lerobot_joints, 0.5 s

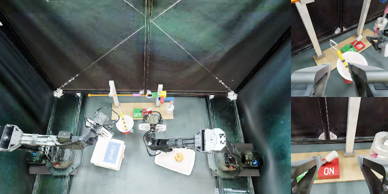R joints -6 28 9 -74 75 126, 237 -43 119, 93 -4 -35, -4 -100 -1, 61. L joints 1 -29 46 59 53 -86, 153 186 222, 69 -44 -57, -54 -84 -1, 29. Camera -210 14 1242, 45 -1 -89, 1 -100 2
{"right_j1.pos": -5.7, "right_j2.pos": 28.1, "right_j3.pos": 9.1, "right_j4.pos": -74.5, "right_j5.pos": 75.3, "right_j6.pos": 126.2, "right_grip.pos": 94, "left_j1.pos": 0.9, "left_j2.pos": -28.8, "left_j3.pos": 46.2, "left_j4.pos": 58.9, "left_j5.pos": 53.0, "left_j6.pos": -85.6, "left_grip.pos": 44}

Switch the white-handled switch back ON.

{"right_j1.pos": 0.1, "right_j2.pos": 25.0, "right_j3.pos": 7.8, "right_j4.pos": -70.9, "right_j5.pos": 80.2, "right_j6.pos": 122.6, "right_grip.pos": 93, "left_j1.pos": 0.9, "left_j2.pos": -28.8, "left_j3.pos": 46.1, "left_j4.pos": 58.9, "left_j5.pos": 53.0, "left_j6.pos": -85.6, "left_grip.pos": 46}
